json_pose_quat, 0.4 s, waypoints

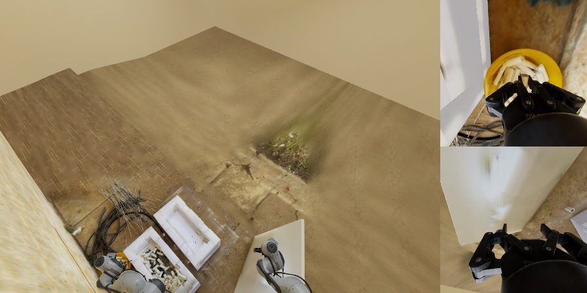R 475 -281 217, 17 -1 -99, 8 100 0, 88. L 447 859 74, 0 0 -100, -72 70 0, 20. Camera 81 79 2026, 63 -5 -78, -7 -100 0
{"right": {"position": [0.475, -0.281, 0.217], "rotation": [0.083, 0.039, 0.996, -0.003], "gripper": 0.088}, "left": {"position": [0.447, 0.859, 0.074], "rotation": [0.003, 0.389, -0.921, 0.001], "gripper": 0.020}}

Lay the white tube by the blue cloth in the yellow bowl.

{"right": {"gripper": 0.087}, "left": {"position": [0.447, 0.860, 0.075], "gripper": 0.032}}
